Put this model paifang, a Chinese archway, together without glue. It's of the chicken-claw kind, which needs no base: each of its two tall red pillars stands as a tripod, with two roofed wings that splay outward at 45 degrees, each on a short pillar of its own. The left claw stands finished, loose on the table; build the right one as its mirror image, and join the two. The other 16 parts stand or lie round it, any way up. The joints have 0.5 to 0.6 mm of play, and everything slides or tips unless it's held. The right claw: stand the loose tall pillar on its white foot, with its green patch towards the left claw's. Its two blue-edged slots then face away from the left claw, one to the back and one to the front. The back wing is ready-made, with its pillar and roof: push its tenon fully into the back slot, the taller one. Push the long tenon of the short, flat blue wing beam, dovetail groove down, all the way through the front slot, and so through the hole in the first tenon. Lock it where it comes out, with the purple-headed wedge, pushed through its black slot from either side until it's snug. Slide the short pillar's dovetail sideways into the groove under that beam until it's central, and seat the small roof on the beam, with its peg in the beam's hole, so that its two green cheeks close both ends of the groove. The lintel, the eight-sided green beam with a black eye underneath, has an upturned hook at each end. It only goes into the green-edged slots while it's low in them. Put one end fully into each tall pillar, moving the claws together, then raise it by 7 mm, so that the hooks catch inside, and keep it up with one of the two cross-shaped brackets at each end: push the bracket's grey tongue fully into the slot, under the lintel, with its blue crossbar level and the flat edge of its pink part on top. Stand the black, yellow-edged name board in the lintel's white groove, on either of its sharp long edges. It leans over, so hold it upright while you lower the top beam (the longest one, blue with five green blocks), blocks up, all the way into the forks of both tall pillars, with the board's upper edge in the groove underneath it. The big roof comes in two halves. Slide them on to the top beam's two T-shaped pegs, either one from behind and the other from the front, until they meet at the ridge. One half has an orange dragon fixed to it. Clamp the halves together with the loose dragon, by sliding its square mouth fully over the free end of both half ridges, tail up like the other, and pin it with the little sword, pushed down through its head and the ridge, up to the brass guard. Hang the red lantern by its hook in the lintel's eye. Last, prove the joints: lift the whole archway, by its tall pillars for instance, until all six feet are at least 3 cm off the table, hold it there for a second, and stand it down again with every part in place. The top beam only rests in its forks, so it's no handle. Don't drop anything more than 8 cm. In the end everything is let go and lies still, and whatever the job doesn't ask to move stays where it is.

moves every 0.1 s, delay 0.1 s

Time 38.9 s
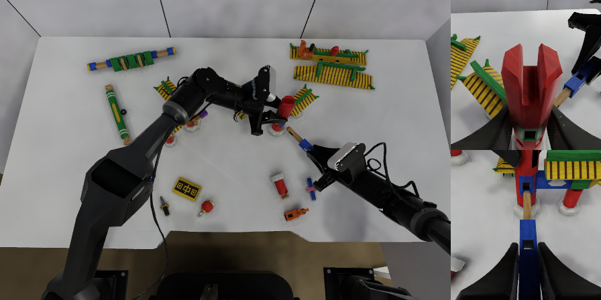C573 R554670302442551564574500567016 L539661322586550495495499400030

R499498505
R500498504
R500498504
R500498504
R500498503
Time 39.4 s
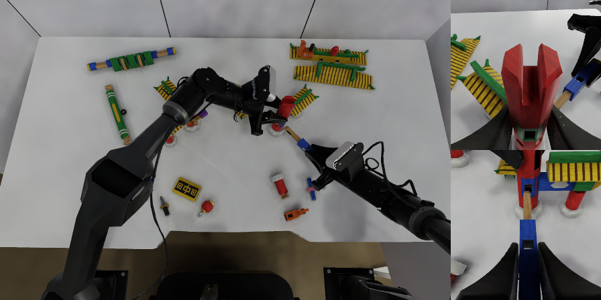C573 R554670302442550564575501566016 L539661322586550495495499400030

R500499502
hold
hold
hold
hold
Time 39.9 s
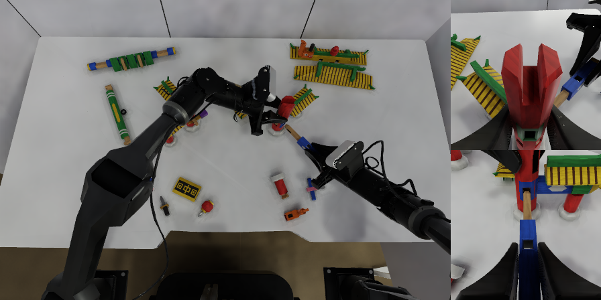C573 R554670303443550565575500566016 L539661322586550495495499400030

R500501501
R499501502500499499490
R498501503
R498500503
R498500502
R497500503
R497500503
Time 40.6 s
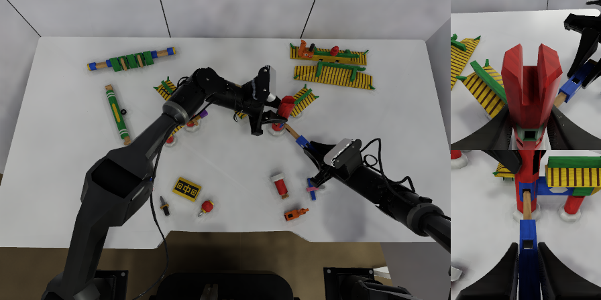C573 R553670304442550564574500567016 L539661322586550495495499400030

R497500504
R497500504
R496500505
R495499506
R495500506
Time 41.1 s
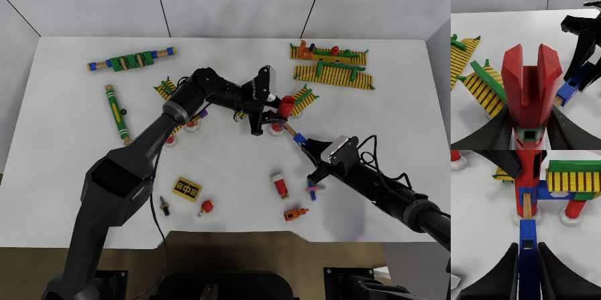C573 R552670306442550564574500567016 L539661322586550495495499400030

R496500505
R495500505
R495500506
R495500505
R495500505
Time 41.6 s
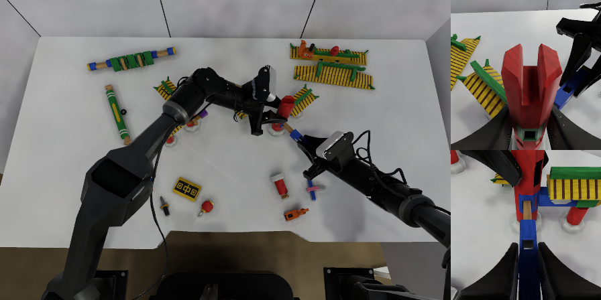C573 R549670308442551564574499567016 L539661322586550495495499400030

R495500505
R496500505
R495500505
R495500506
R495500505
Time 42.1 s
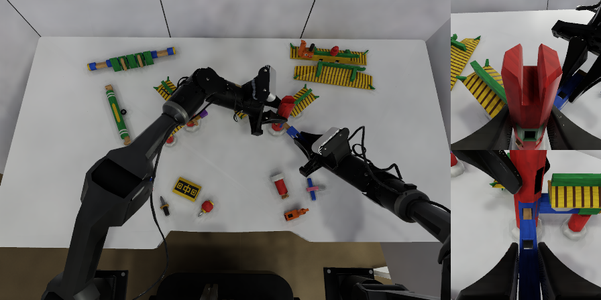C573 R548670310443551564574499567016 L539661322586550495495499400030

R495500505
R495500506
R495500505
R496500505
R496500504
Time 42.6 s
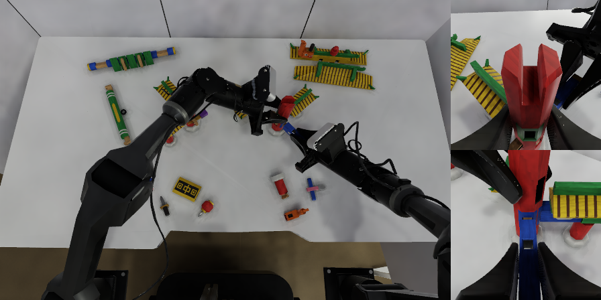C573 R546670313443551564574499567016 L539661322586550495495499400030

R496500504
R497500504
R497500503
R498500502
L501500498
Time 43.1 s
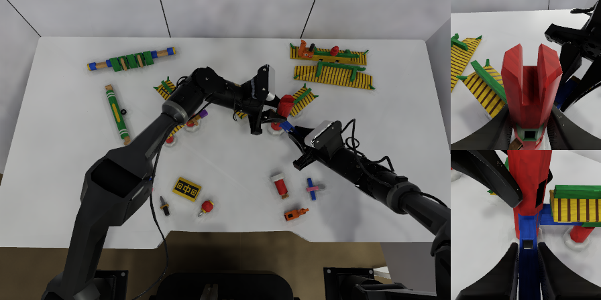C573 R545670314443551564574498567016 L538661322586550495495499400030

L502500498
L502500498
L502500498
L501500498
L501500498
L502500498
L502500498
L501500498
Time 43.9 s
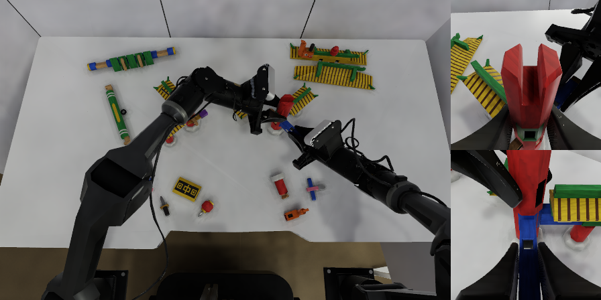C573 R544670314443551564574499567016 L538661323586550496496499400030

L501500498
L501500498
L501500498
L501500498
L501500498
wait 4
L501500499500500500515
L501500499500500500515
L501500499500500500512
L497499505
L496499505
L496499504
L485493505
L474487506
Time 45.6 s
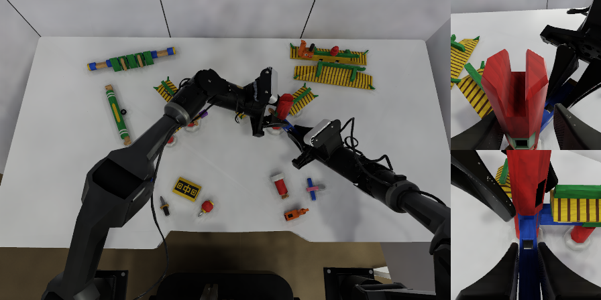C573 R544670315443551564575499567016 L539661321586551495494499400044

L467483506
L465479505
L464472496499498500500
L463468486499495502500
L454468475498491504500
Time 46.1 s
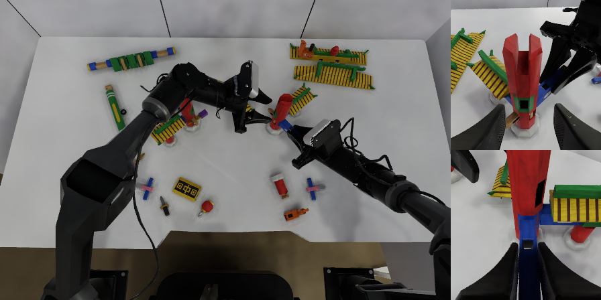C573 R544670314443551564574500567016 L526655320585552496497497400044

L444471471497487507500
L435479473497483509500
L431485476497480511500
L428492478496479512500
L427496478496478513500
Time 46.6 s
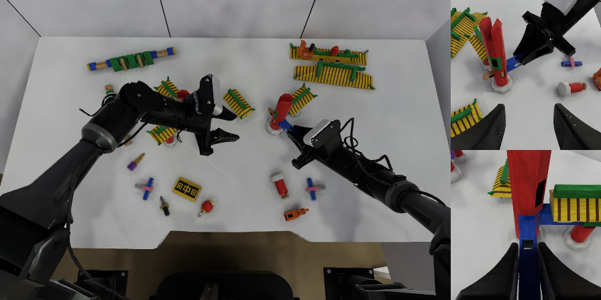C573 R544670314443551564574500567016 L502645304578563507516492402044

L426503478495478513500
L425508479495477514500
L426515482495476514500
L426520484495476514500
L427527487495476514500
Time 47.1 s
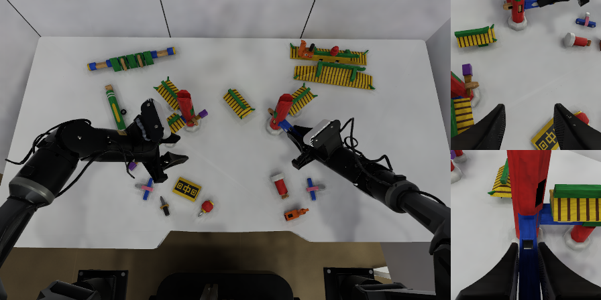C573 R544670314443551564574500567016 L473649293559578521546490412044

L428532489495476515500
L432540493495476515500
L434545497495476515500
L445546502496479513500
L454544506498482511500
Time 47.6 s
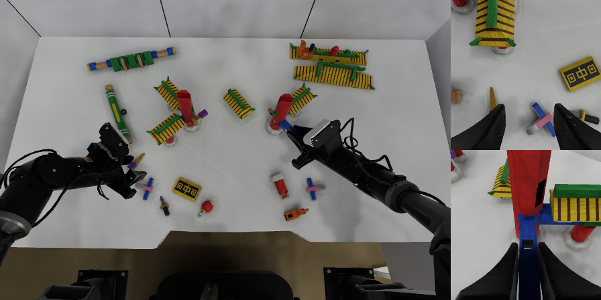C573 R544670314443551564574500567016 L449664288537589527570493428044

L470538510499488508500
L482532512500492505500
L490519510500495503500
L493509507501496502500
L495503504
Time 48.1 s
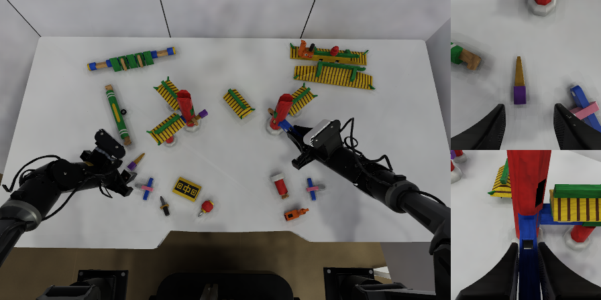C573 R544670314443551564574500567016 L440677290525592529578498438044

L496502503
L497502502
L497501502
L497501502
L498501501
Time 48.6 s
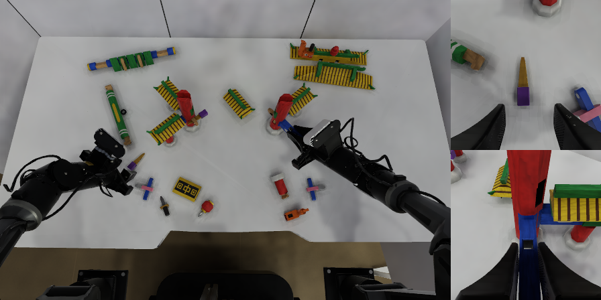C573 R544670314443551564574500567016 L440677291525592530579499439044

L498501501
hold
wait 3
L499504503
L498508507500498500500
L500513508
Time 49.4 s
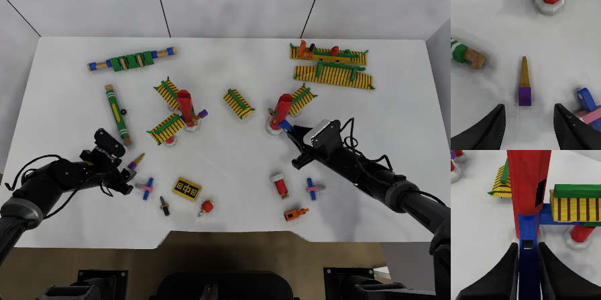C573 R544670314443551564574500567016 L439678291524592530580499440044

L503516509
L504513508
L505511506
L505506503
L505503501
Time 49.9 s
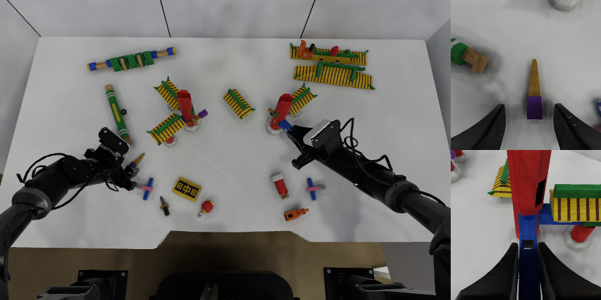C573 R544670314443551564574500567016 L439684294523592531581499442044

L504501500
L504500500
L504500500501501500460
L503500500501501500460
L502500500500501500471
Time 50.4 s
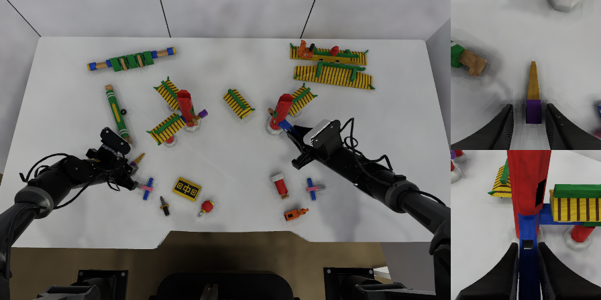C573 R544670314443551564574500567016 L440685294523592531581500441014

L501499500500501499487
L501499500500500499487
L501500500500500500487
hold
hold
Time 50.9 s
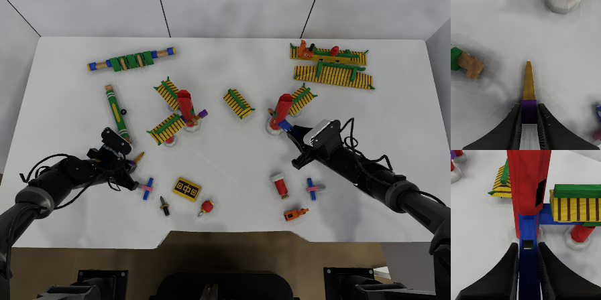C573 R544670314443551564574500567016 L440685294523592531581500441013

hold
hold
L500492500
L501484500
L514476493501502499490
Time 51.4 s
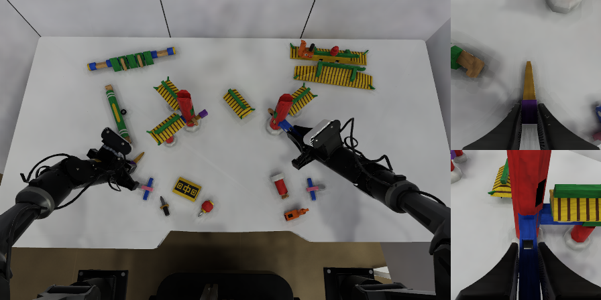C573 R544670314443551564574500567016 L440684294522592531581500442013

L527470487502504498490
L548469490502505497490
L562471495502505497490
L571475504502505497490
L573477511503505497490
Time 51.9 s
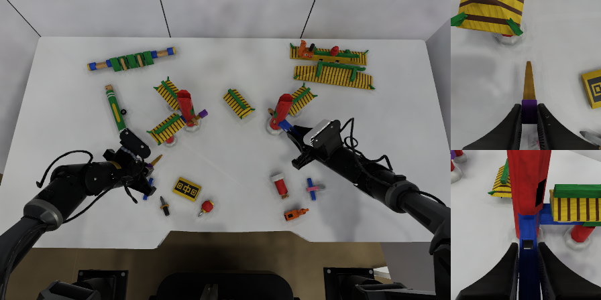C573 R544670314443551564574500567016 L457675291527591530577499436013

L574483517503504498490
L574487520502504498490
L573490524502504498490
L572492526502504498490
L571495529502503498490
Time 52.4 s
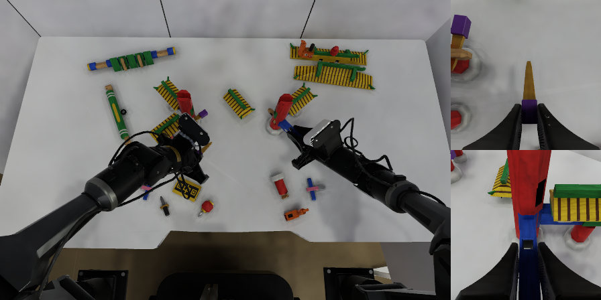C573 R544670314443551564574500567016 L491669300532589531571499429013

L570496531502503498490
L561498530502503498490
L554500528502503499490
L539501524
L529501521501501499490
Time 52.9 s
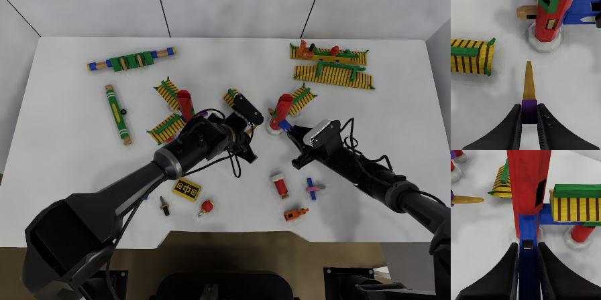C573 R544670314443551564574500567016 L517671312535588531568500426013

L518499515
L512496511
L506494507
L504493504
L502494502
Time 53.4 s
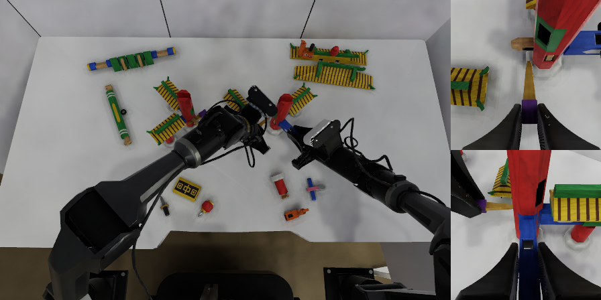C573 R544670314443551564574500567016 L521673316535588531567500426014

L502494501
L502494501
L502494501
L501495501
L501496501
L501497501
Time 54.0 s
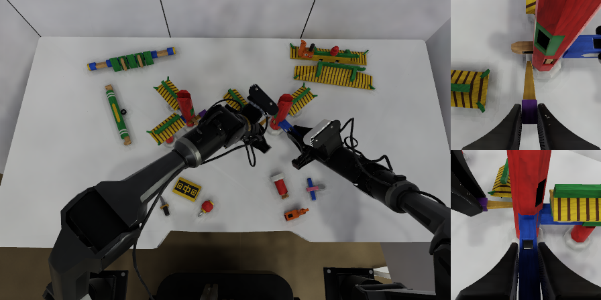C573 R544670314443551564574500567016 L521672316535588532567500426014

L500498501
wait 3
L500499501501500499490
L500498502502500497490
L500498502502500497490
L500498503
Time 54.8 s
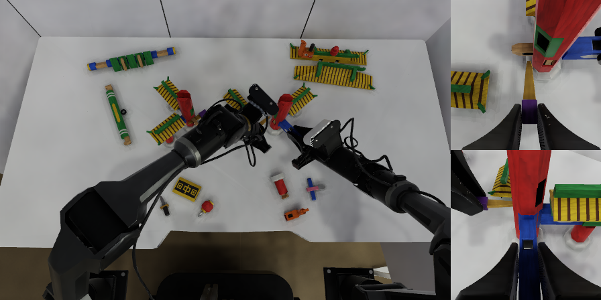C573 R544670314443551564574500567016 L522672317536588532567500426014

L500498503
L499498503
L499498503
L499498502
L499499502
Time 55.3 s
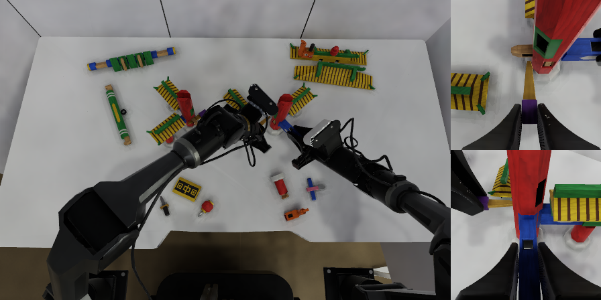C573 R544670314443551564574500567016 L522671317537587533567499426014

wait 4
L501499500501501501490
hold
L502500500
L502500501
L503500502
L505500503
L505500503
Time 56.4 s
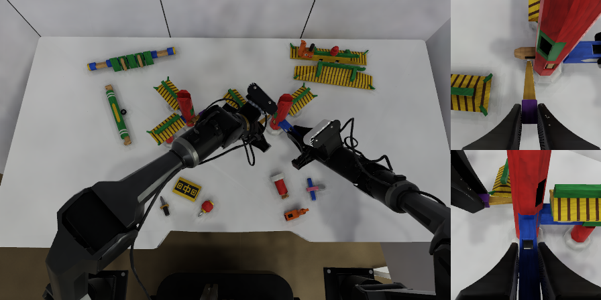C573 R544670314443551564574500567016 L522671318538586534567499426014

L505502503
L505504503
L507504504
L508504505
L509504506
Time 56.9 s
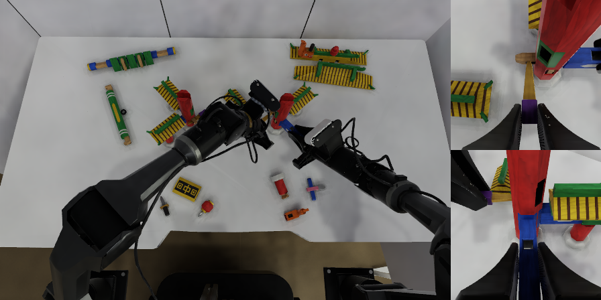C573 R545670315443551565575500566016 L523670319538586533567499426014

R498500499 L508504506
R497500499 L509503507
R497500498 L509503507
R496500498 L510504508
R496500498 L511504509
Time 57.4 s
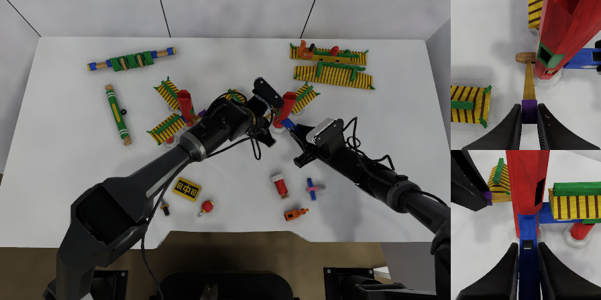C573 R546670315445551566577500564016 L525670320537587532567499426014

R495500498 L511503510
R494500497 L512503510503500499490
R493500496501497500490 L511503509503500499490
R493500496501496500490 L500500500500500500490
R492500495501496500490 L500500500
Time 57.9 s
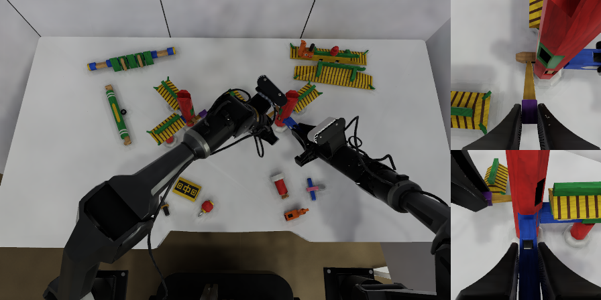C573 R547670316446551567578501563016 L526670321536588531567499425014

R492500495501496500490
R493500496501496500490 L501501502
R493500496501497501490 L502501502
R493500496501497501490 L499501499
R493500496501497500490 L496502497502500499490
R494500497 L494503495503500499490
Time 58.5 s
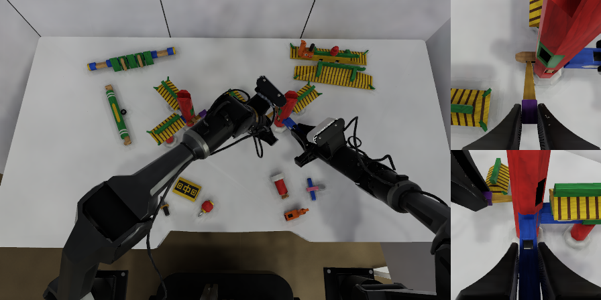C573 R545670315444551566576500565016 L525670320535588531567499425014

R498500499 L494502495504500498490
R507500504499503501490 L492501494503500498490
R510500507499505501490 L492501493
R508500506499504501490 L494501496
R507500506499504500490 L496500498
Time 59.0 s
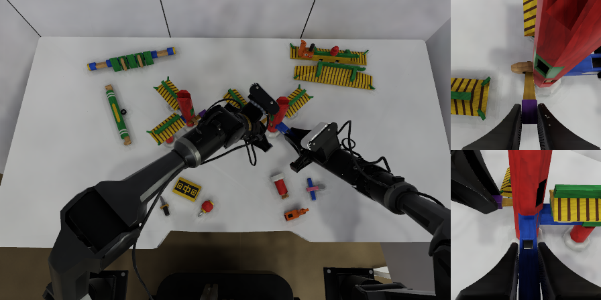C573 R542670313440550563572499569016 L522671317538586534567500426014

R507500505499504500490 L497500499
R506500505499503500490 L498500500
R505500504 L498500500
R504500504 L498500500
R502500502
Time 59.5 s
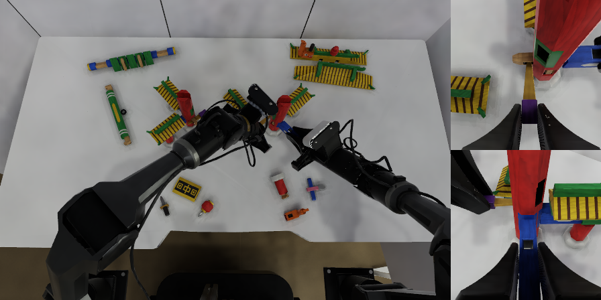C573 R543670314442550564573499568016 L522671317538586534567500426014

hold
hold
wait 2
L497501497
L494500495
L495500496
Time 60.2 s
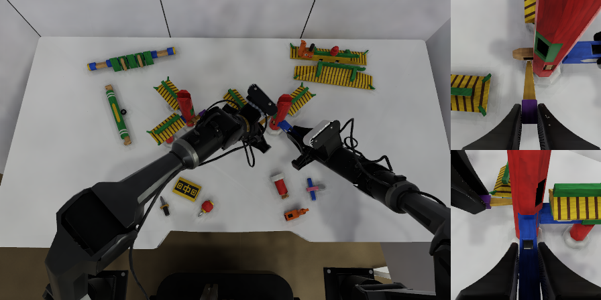C573 R544670314442551564574499567016 L521671317538586534567500426014

L498499499
hold
L502499501
L502499501
L502499501
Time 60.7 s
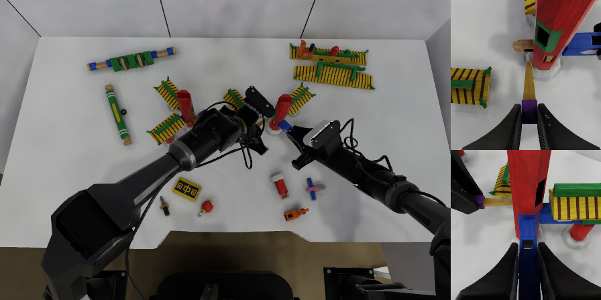C573 R544670314442551564574499567016 L520671316538586534567500426014

hold
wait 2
L503500501502499500490
L505501502
L506501503
L506501502
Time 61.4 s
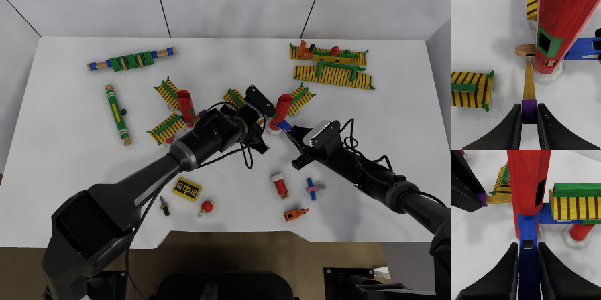C573 R544670314442551564574499567016 L521671317538585536567502426014

L507502503
L506503502
L506504501
L505504501
L506503502
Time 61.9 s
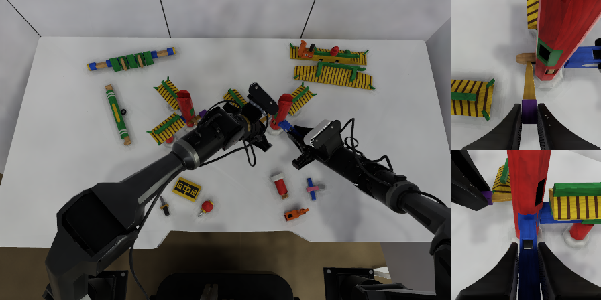C573 R544670314443551564574499567016 L523670318538585537567502426014

R498500499 L506503502
R497500498 L508503503
R497500498 L508503505
R497500498 L508503505
R496500497 L508503505
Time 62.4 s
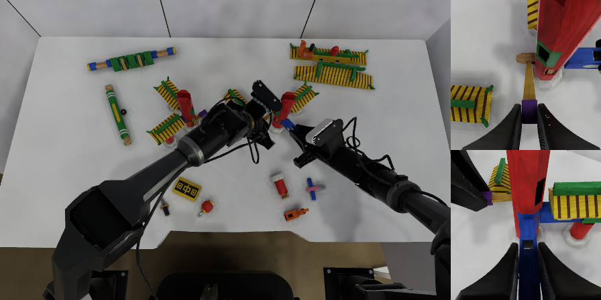C573 R546670315444551566576500565016 L524670320537586536567502426014

R495500497 L508503505
R495500497 L509503506
R494500497 L510503507
R494500497 L511503508
R494500496501497500490 L511504508
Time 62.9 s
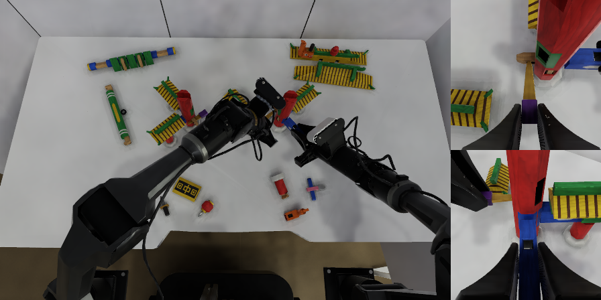C573 R547670316445551566577500563016 L525670321536587534567502426014

R493500496501497500490 L510504508
R492500495501496500490 L500500500500500500490
R491500494501496500490 L500500500
R491500494501495500490
R492500495501496500490 L502501501
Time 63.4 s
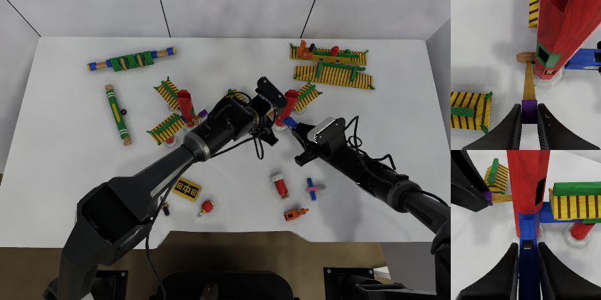C573 R547670316446551567578500563016 L526670321536587534567502426014

R493500495501497501490 L502501501
R493500495501497501490 L502501501
R493500495501497501490 L499502498
R493500496500497501490 L496502495
R494500496 L495503494502500498490
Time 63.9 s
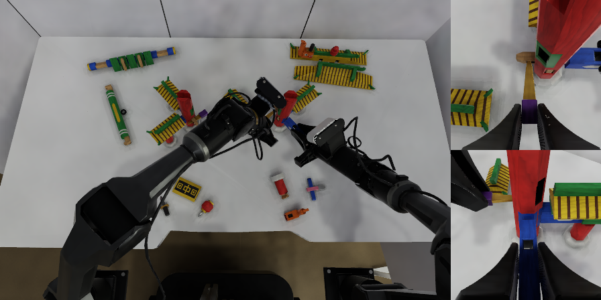C573 R546670315445551566577500564016 L525670320535588533567502426014

R498500498 L495502494502500497490
R507500504 L494501493502499497490
R511500507499505499490 L493501491
R510500507499505500490 L495501494
R509500506499504500490 L498500497
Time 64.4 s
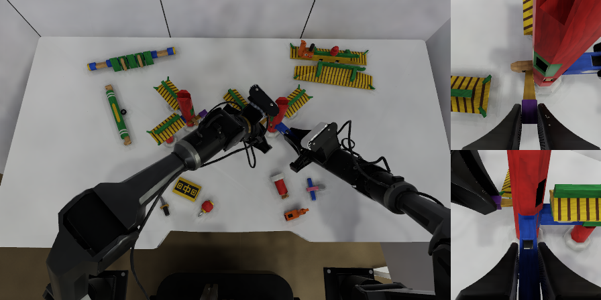C573 R542670313440550562572500569016 L522671317537586536567502426014

R508500506500504499490
R507500505500503499490
R505500504
R504500502
R502500501
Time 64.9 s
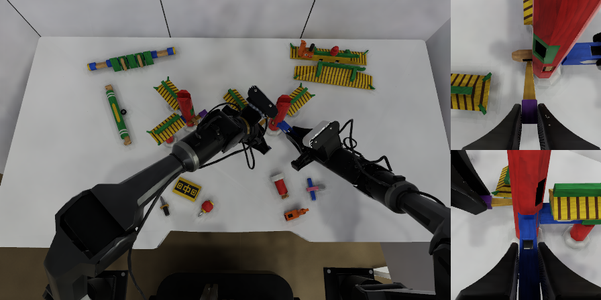C573 R543670314442550564574499568016 L522671317537586536567501426014

hold
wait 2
L501500500
L502500501502500500490
hold
hold
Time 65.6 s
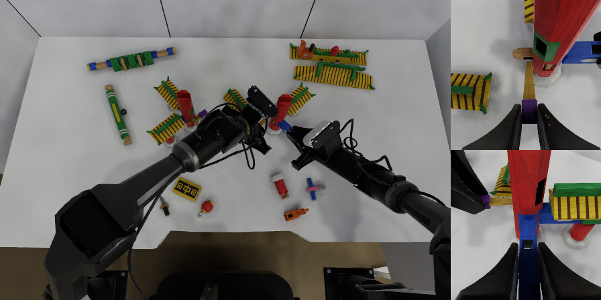C573 R544670314442550564574499568016 L522671317537585537568502426014

L502501501
L503501502
L504500503
L505500504
L505502505
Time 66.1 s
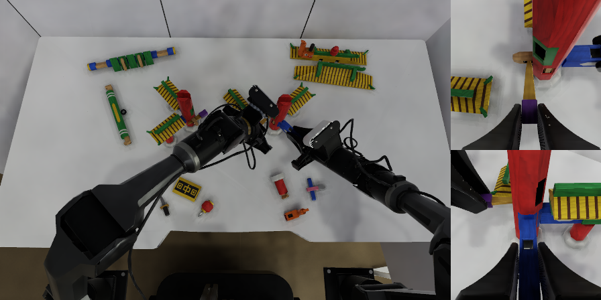C573 R544670314442550564574499567016 L523670318538585538568503426014

L506503505
R498500499 L507503506
R497500498 L507502506
R496500497 L507502506
R497500497 L507502506
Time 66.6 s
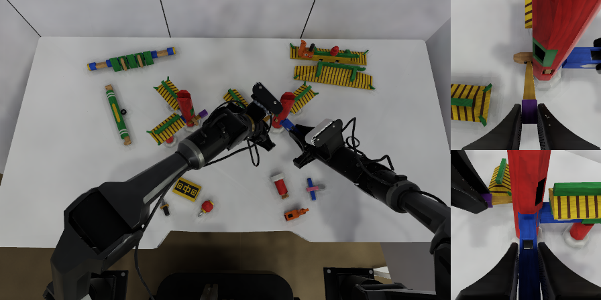C573 R545670315444551566576500565016 L524670319537585537568503426014

R496500497 L508502507
R496500497 L508502508
R495500497 L509502509
R494500497 L509502509
R494500496 L510502510
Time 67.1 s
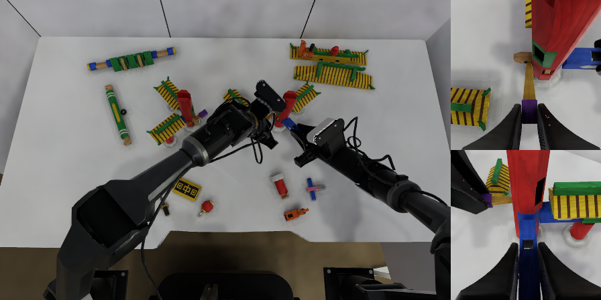C573 R546670316445551566577500564016 L526670320536586536568503426014

R494500496 L509503510
R493500496500497500490 L500500500500500500490
R493500496500497500490 L500500500
R492500495500496500490
R494500496 L502500502
